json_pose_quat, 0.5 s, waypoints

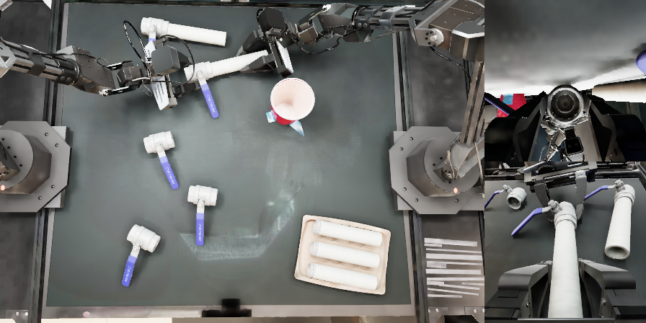R 255 -23 21, -28 84 -46, 96 27 -9, 32. L 224 90 21, 30 -82 -49, 95 29 9, 42. Camera -116 6 863, 15 -3 -99, 0 -100 4
{"right": {"position": [0.255, -0.023, 0.021], "rotation": [0.437, -0.534, -0.666, -0.284], "gripper": 0.032}, "left": {"position": [0.224, 0.090, 0.021], "rotation": [0.428, 0.531, 0.680, -0.269], "gripper": 0.042}}

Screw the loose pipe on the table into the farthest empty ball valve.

{"right": {"position": [0.251, -0.021, 0.014], "rotation": [0.441, -0.531, -0.668, -0.279], "gripper": 0.000}, "left": {"position": [0.219, 0.090, 0.017], "rotation": [0.422, 0.535, 0.681, -0.270], "gripper": 0.000}}
